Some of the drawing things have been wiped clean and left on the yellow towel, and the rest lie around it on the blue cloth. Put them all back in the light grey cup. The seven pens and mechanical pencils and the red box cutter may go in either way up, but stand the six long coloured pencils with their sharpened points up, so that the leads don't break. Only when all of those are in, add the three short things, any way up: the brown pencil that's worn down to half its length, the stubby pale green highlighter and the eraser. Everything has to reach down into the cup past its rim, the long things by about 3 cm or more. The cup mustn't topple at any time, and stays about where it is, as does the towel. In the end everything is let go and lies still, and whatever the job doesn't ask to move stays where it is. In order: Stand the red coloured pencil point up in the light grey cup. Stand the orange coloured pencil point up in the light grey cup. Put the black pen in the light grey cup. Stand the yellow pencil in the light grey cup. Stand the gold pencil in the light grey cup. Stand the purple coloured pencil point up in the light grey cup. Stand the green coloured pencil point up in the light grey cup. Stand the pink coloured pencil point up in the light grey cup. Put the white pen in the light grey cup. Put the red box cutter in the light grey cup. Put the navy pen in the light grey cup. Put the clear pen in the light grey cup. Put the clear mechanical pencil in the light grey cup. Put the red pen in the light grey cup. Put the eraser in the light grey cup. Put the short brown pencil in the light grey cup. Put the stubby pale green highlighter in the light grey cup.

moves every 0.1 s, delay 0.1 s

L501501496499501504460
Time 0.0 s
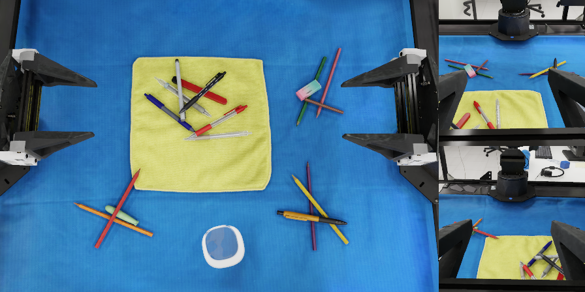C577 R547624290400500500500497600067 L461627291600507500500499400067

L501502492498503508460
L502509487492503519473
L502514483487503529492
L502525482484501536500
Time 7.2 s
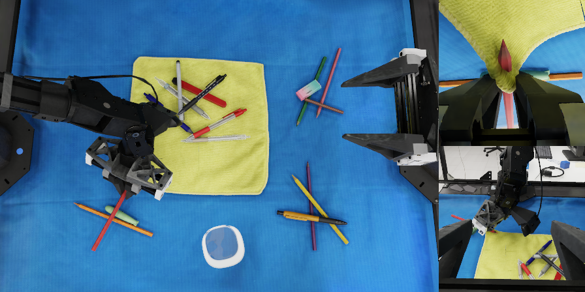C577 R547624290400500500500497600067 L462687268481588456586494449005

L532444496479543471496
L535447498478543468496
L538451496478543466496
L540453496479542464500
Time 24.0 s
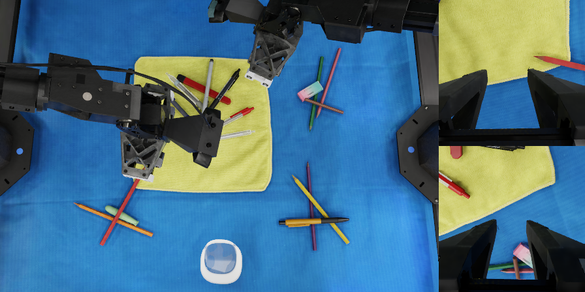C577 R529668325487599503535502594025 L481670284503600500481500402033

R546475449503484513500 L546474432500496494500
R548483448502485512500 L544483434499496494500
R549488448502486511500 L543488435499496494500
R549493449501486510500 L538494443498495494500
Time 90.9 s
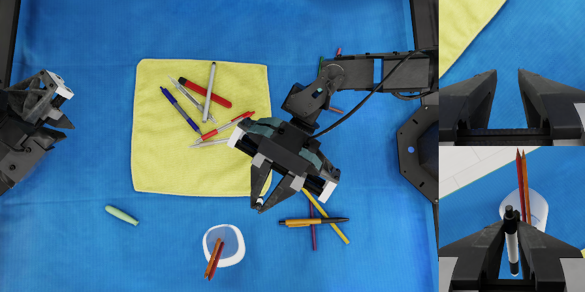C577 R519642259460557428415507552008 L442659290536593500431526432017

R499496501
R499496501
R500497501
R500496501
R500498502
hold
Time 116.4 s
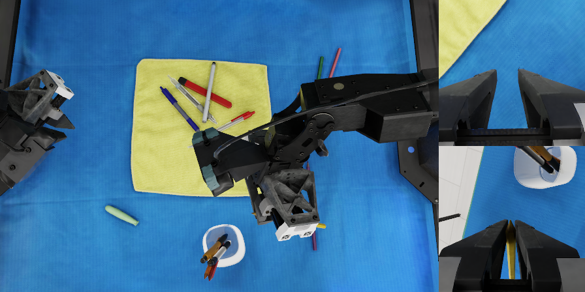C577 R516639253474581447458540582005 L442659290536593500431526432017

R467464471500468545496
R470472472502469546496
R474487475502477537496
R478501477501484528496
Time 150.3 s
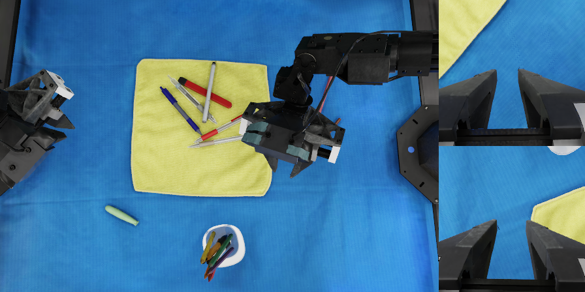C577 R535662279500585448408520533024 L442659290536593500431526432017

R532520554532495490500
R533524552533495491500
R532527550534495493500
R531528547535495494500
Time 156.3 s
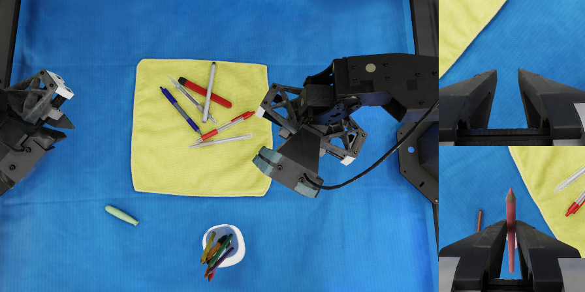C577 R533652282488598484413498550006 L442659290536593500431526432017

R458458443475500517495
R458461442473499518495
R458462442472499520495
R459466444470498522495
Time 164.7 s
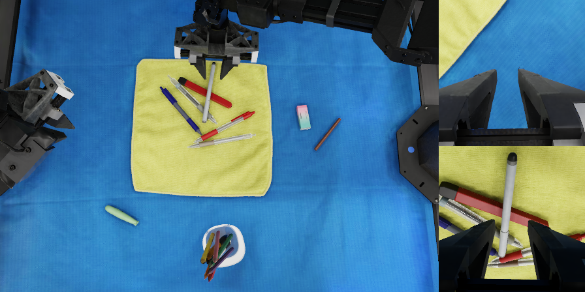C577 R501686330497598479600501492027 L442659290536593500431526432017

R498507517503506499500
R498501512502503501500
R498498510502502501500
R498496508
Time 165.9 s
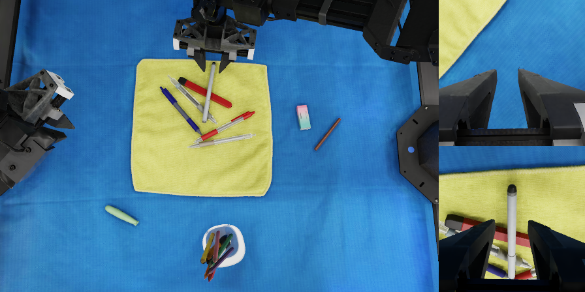C577 R500687334497598482599500487027 L442659290536593500431526432017

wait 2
R500504497
R499508494
R500514493
R501519491
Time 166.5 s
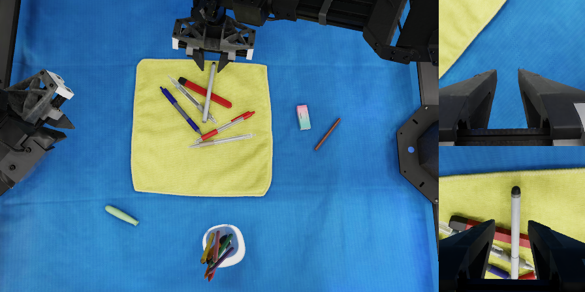C577 R500688335496598483599502486027 L442659290536593500431526432017

R501520491
R502519491
R502516492
R503513493
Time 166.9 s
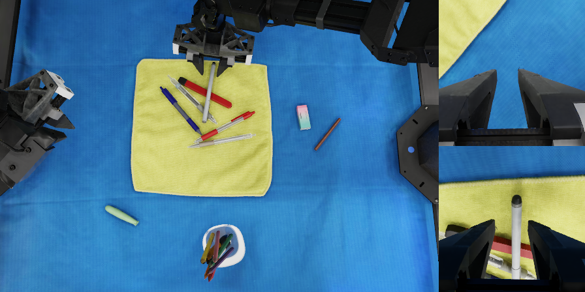C577 R499693334495598483599502486027 L442659290536593500431526432017

R503510494
R502508493
R502507493
R503507494
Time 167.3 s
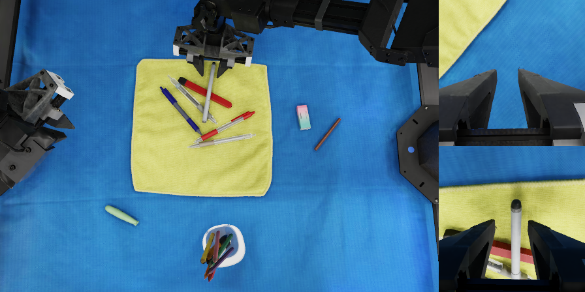C577 R500693334495598483599502485027 L442659290536593500431526432017

R502506494
R502505494
R501503497
R501501499
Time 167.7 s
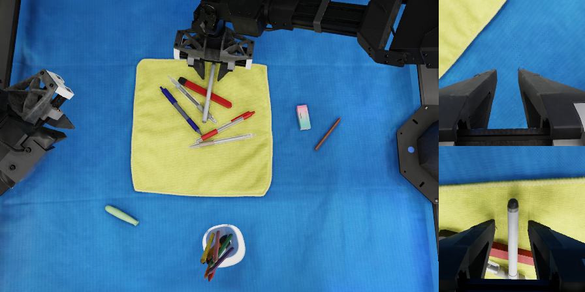C577 R500695333497598482599501486027 L442659290536593500431526432017

hold
hold
hold
R500500500500501500483
R500500500500501501483
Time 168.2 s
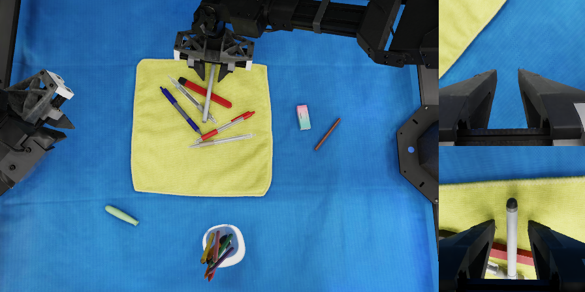C577 R500695332497598482599501486021 L442659290536593500431526432017

R500500500500500501490
R500501500
hold
hold
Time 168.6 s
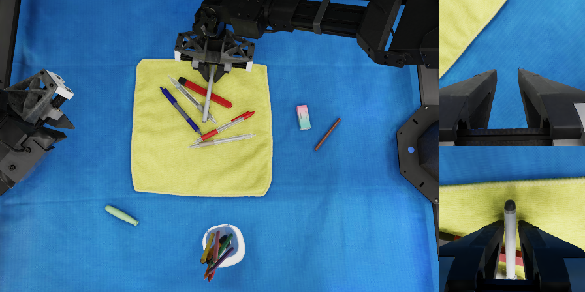C577 R500696332497598482599501486011 L442659290536593500431526432017

R499498501
R499499501
R499498501
R499499501
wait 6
R500499500500500500489
R500499501500501500489
R500499500500500500495
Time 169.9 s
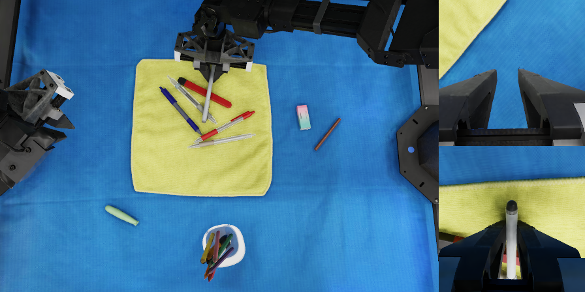C577 R500696332496598482599501486005 L442659290536593500431526432017

R500499500500500500495
R500499500500500500495
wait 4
R500493500
R500487499
R499471494500498501495
R498457490500497503495
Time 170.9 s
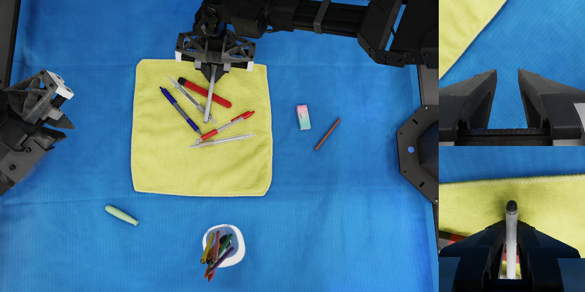C577 R501693332498598481599499487005 L442659290536593500431526432017

R498447479496482510495
R498445468492468517495
R500450460490459522495
R502456458490457524495
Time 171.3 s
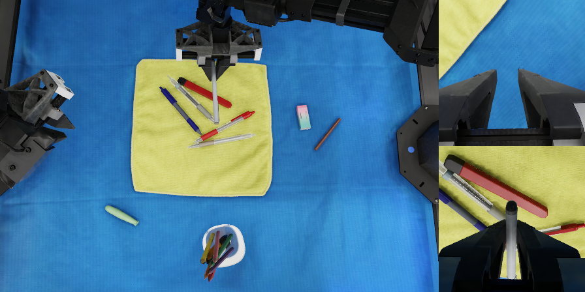C577 R501675323489595472597517519005 L442659290536593500431526432017

R503461454491458526495
R503462451491459528495
R502463448492461530495
R502465446493462532495
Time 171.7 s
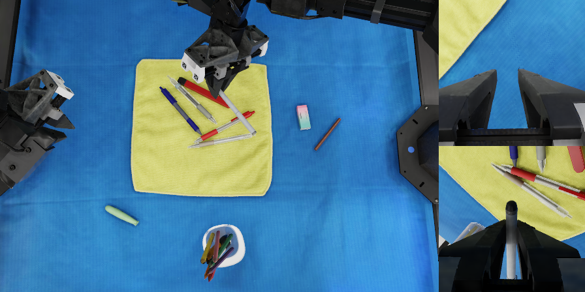C577 R503662308478586453563549560005 L442659290536593500431526432017

R502467444495464534495
R502468442496466535495
R502470442497469536495
R503472440498470537495
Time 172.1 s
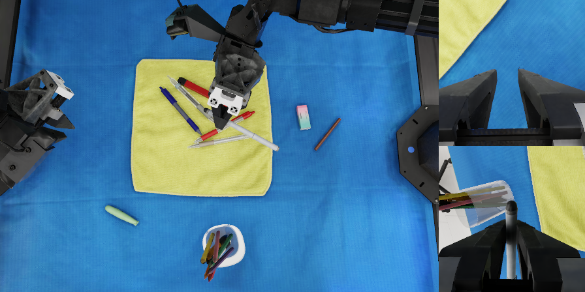C577 R504650289468572438506567574005 L442659290536593500431526432017

R502475440500472539495
R503478440501473540495
R502481440502476542495
R502484441503478544495
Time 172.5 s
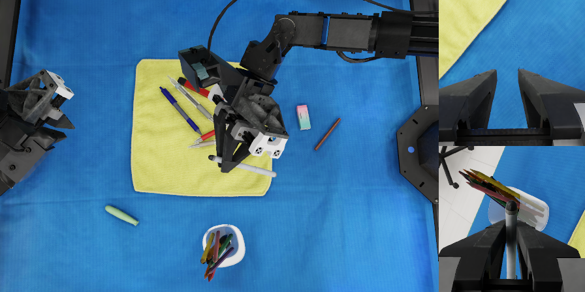C577 R506641269459555427447551568005 L442659290536593500431526432017

R501489444504481545495
R501493446506483546495
R499502453504490533495
R499510458502495521495
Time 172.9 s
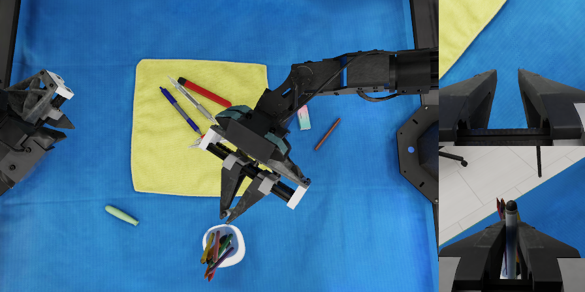C577 R507638251451536421416505554005 L442659290536593500431526432017

R498515472500499508495
R497518484
R496516494
R497514498498501497495
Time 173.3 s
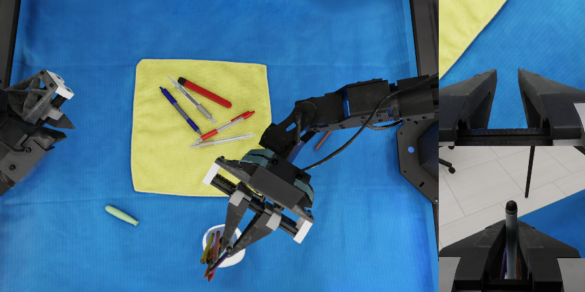C577 R507640244449533420415496553005 L442659290536593500431526432017

R498512498498500497495
R498512498499500497495
R498512498499500497495
R498511498499500497495
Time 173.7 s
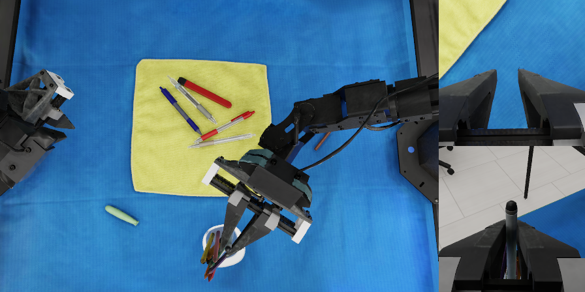C577 R507641244449532420415497553005 L442659290536593500431526432017

R499509498
R499505499
R500502499
hold
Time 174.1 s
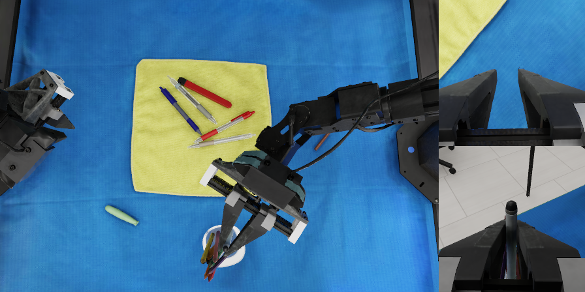C577 R506643244449533420415498553005 L442659290536593500431526432017

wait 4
R500504500
R499508499
R500521500
R501530500
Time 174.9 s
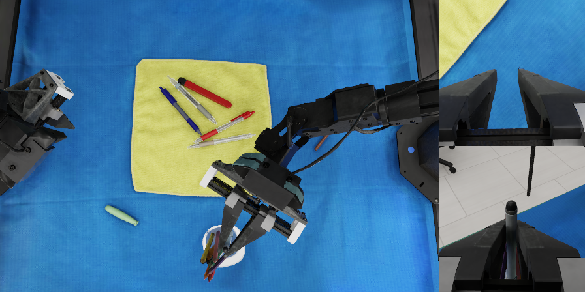C577 R506646243450533420415498553005 L442659290536593500431526432017

R501537502
R501538503
R501534503
R500530503
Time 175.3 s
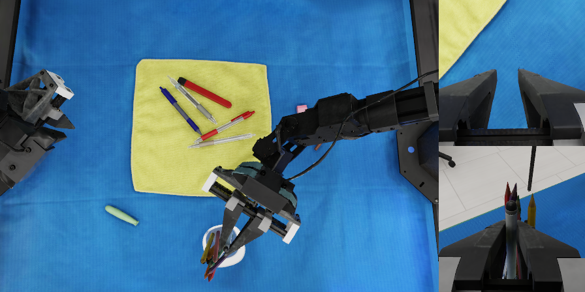C577 R507659243450533420415498552005 L442659290536593500431526432017

R500521502
R500513502
R500506502
R500503502
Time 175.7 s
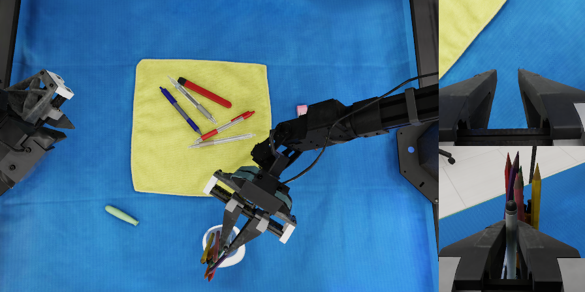C577 R507665243450533420415498552005 L442659290536593500431526432017

R500501502
R501500502
R501500502
R501500502
R500499502
R499499503
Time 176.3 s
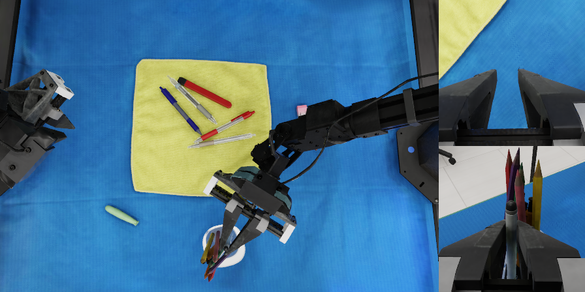C577 R507665243450533420415499552005 L442659290536593500431526432017

R499499503
hold
hold
hold
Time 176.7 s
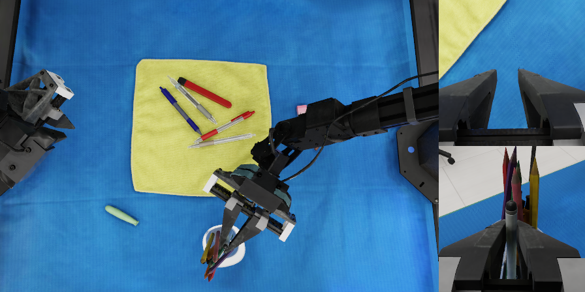C577 R507665244450533420415499553005 L442659290536593500431526432017

hold
R500499499500500500514
R500499500500500500511
R500499499500500500508
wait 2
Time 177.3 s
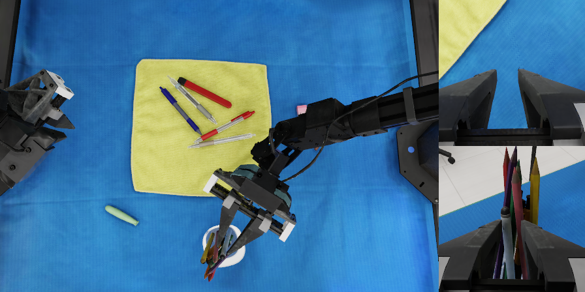C577 R507665244450533420415499552015 L442659290536593500431526432017

hold
R503495505
R506490510
R520482523504495497500
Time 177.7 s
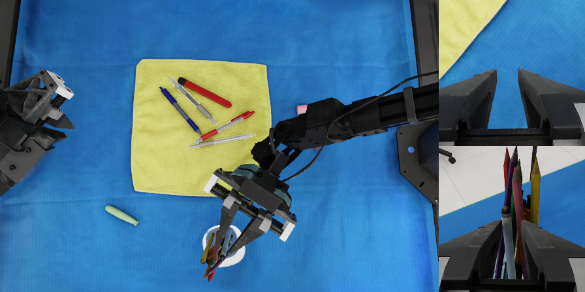C577 R508664244450533420415499552015 L442659290536593500431526432017

R531476534509490494500
R540479541517487490500 L508498502500500501515
R544484541523486487500 L515498506500499502515
R546489540529490488500 L537497515502496507509
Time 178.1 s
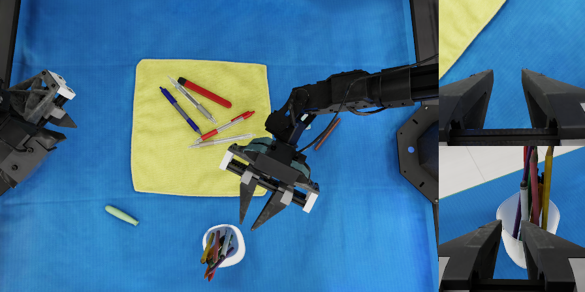C577 R520658257466551421409504541015 L444659291534594500430525433030

R547494540532495490500 L555497522503494512500
R547498540533502493500 L566503527505492517500
R549501539533506494500 L568508529505490519500
R548505538532511497500 L567515529506490520500
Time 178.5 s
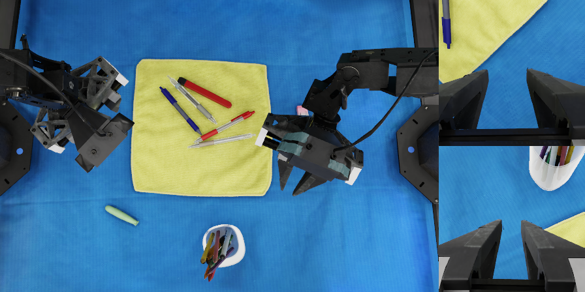C577 R537655271474580446410500543015 L464662299514599506433514427031

R548508535532513499500 L567517529506490519500
R547509534531515502500 L565522528507489518500
R545509534530516504500 L563524528508488518500
R539509530522512505500 L559528526508488519500
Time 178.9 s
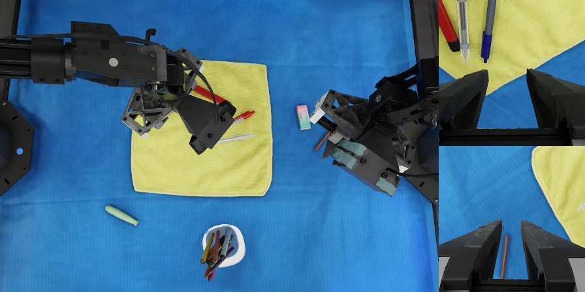C577 R555656282467593484420481557015 L487672309487598513441503420031

R534509526516508504500 L555530525509487520500
R523508519509504502500 L543528521508489516500
R515507513505501500500 L532524517507491512500
R507506507 L521512511504495505500
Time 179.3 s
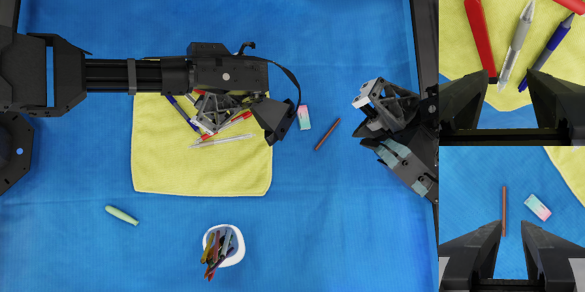C577 R564657289461592498425469559015 L503688316462591517451497413031

R502506504 L514502508503497501500
R500506502 L508492506502498498500
R499505502 L505487505501499497500
R498505501 L503484503501499496500
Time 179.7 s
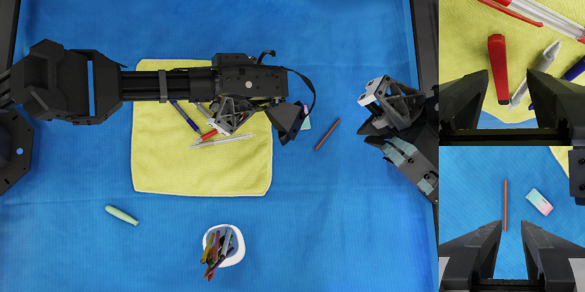C577 R565657290461592499426469559015 L505692317459589518453496412031

R498505501 L503484503501499497500
R498504501 L503484503501499497500
R499503501 L503484503501499497500
L503485503501499497500
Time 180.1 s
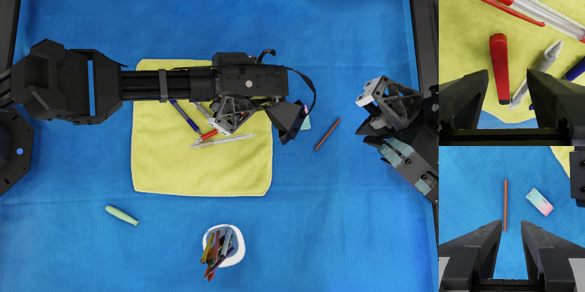C577 R565658290462593499425470559015 L505692317459589518454496411031

L503486502501500497500
L502488501
L502493500
L501497500
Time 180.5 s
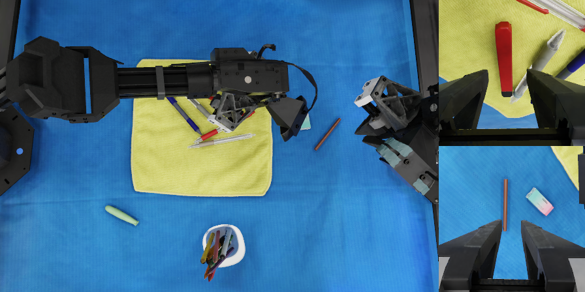C577 R565658290462593500425470559015 L506688318461590518454498411031

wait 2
L500502501
L500505501500499500500
L499512502
L497519503
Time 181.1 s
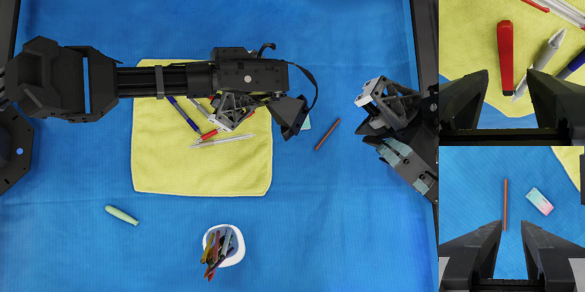C577 R565658290462593500425470559015 L506689318462591519454499411031

L496522503
L495523502
L494521501500499503500
L494520499500499503500
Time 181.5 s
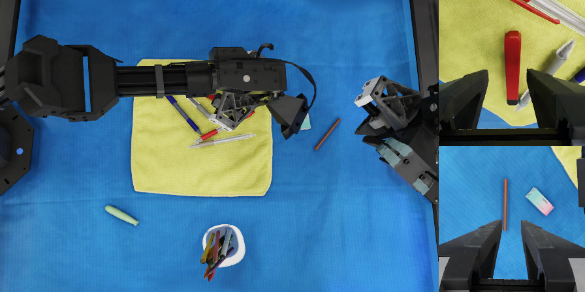C577 R565658290462593500425470559015 L507692319464591519454500411031

L493518499499499504500
L494516499499500504500
L494515499499500504500
L494513499499500504500
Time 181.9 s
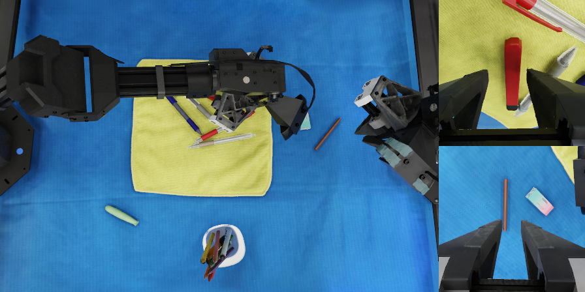C577 R565658290462593500425470559015 L507693319464591519455500411031

L494513499499500504500
L494513499499500503500
L495509500
L497506500
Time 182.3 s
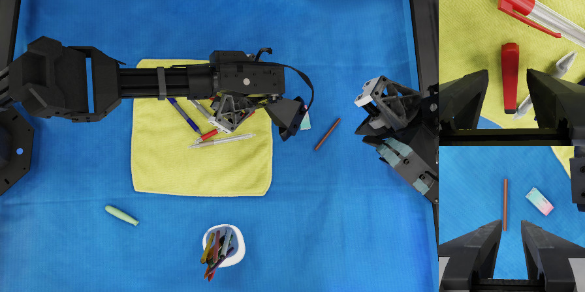C577 R565658290462593500425470559015 L506695319462591518455499411031

L498503500
L498502500
hold
hold
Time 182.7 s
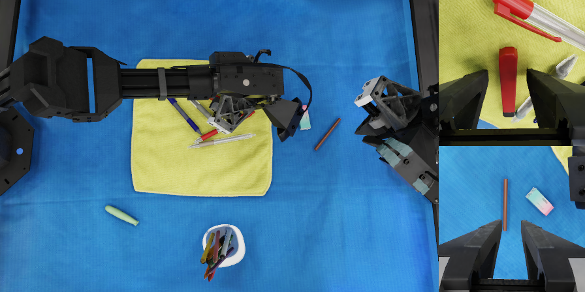C577 R565658290462593500425470559015 L505696319461590518455498411031

hold
L500500500500500500485
L500500500500500500485
L500503500500500500490
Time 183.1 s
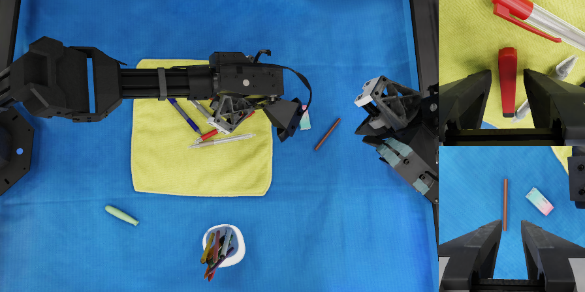C577 R565658290462593500425470559015 L505696319461590518455498411018

L500506500
L501506499
L500504500
L500503500
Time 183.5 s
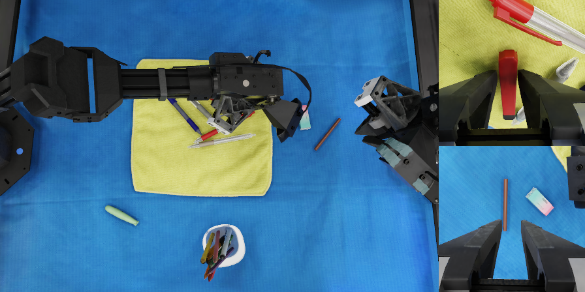C577 R565658290462593500425470559015 L505697319461590518455498411016

L500503499
L500503500
L500503500
L500503499
L500503500
L500501500
L500499500
L500499500501499501484
L500499500501500501484
L501500500500500500488
L501500500500500500489
